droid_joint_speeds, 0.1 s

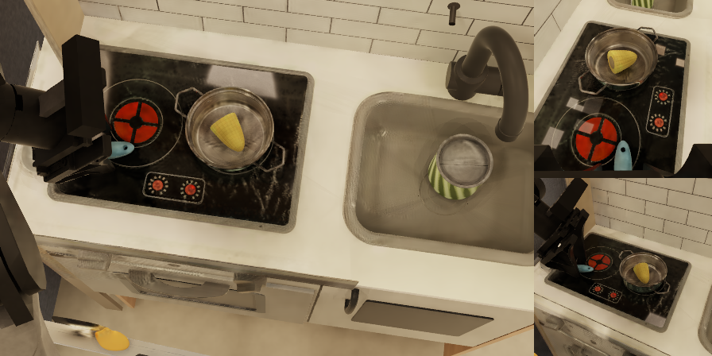R joints 30 130 88 -62 43 109, 365 110 18, 19 -68 -71, -96 -27 0, 45. Camera 98 -115 876, 29 4 -96, 14 -99 0

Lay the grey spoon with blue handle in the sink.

[-0.01, 0.02, -0.01, 0.06, 0.00, -0.04, 0.94]
